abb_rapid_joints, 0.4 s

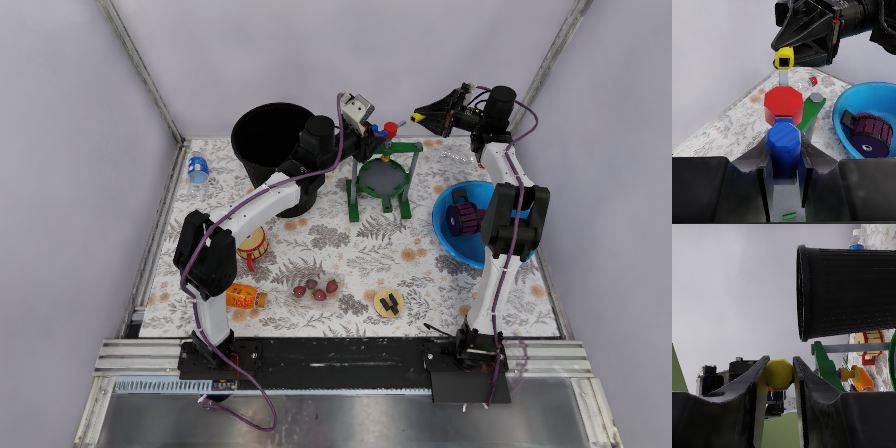R joints -7 126 106 17 -71 91, 536 -195 315, 44 90 -2, -5 1 -100, 22. L joints -38 109 93 14 15 -2, 446 -87 329, 62 -79 -2, -79 -62 3, 16. Camera -177 8 961, 51 1 -86, 1 -100 -1
T_ROB_R: MoveAbsJ [-6.9,125.7,105.6,17.5,-70.8,90.8], vmax, fine, tool0;
T_ROB_R: g_MoveTo 21.6;
T_ROB_L: MoveAbsJ [-37.5,108.7,92.5,14.4,14.7,-1.5], vmax, fine, tool0;
T_ROB_L: g_MoveTo 15.9;

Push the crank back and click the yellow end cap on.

T_ROB_R: MoveAbsJ [-6.4,124.6,104.7,17.8,-70.2,89.9], vmax, fine, tool0;
T_ROB_R: g_MoveTo 0.0;
T_ROB_L: MoveAbsJ [-37.4,109.4,92.7,15.1,15.0,-1.1], vmax, fine, tool0;
T_ROB_L: g_MoveTo 0.0;
